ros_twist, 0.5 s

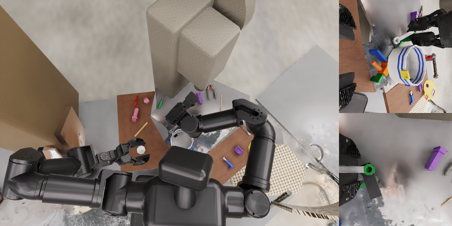R 389 3 118, 19 -16 -97, -64 -77 0, 12. L 218 176 138, 35 -74 -57, -91 -42 0, 55. Camera 20 58 1302, 32 1 -95, 6 -100 1

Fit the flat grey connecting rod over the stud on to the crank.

right_twist: {linear: {x: -0.003, y: 0.002, z: 0.000}, angular: {x: 0.00, y: 0.00, z: 0.00}}
right_gripper: {position: 0.000}
left_twist: {linear: {x: 0.000, y: 0.000, z: 0.000}, angular: {x: 0.00, y: 0.00, z: 0.00}}
left_gripper: {position: 0.055}
